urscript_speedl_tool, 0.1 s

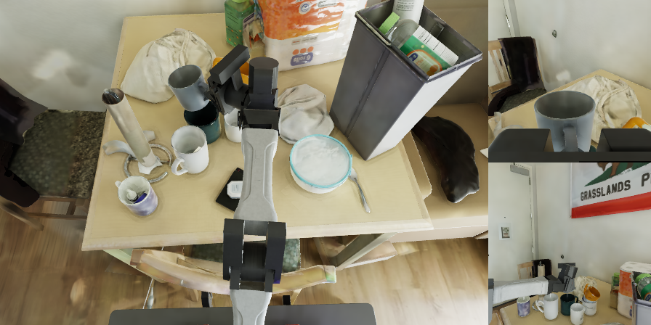R -86 598 519, -76 21 61, 62 -4 79, 10. Camera 788, 0 88 48, 100 0 0

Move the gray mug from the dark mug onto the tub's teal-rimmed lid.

speedl(in_tool([0.000, 0.000, 0.000, 0.00, 0.00, 0.00]), a=5)
rq_move(255)
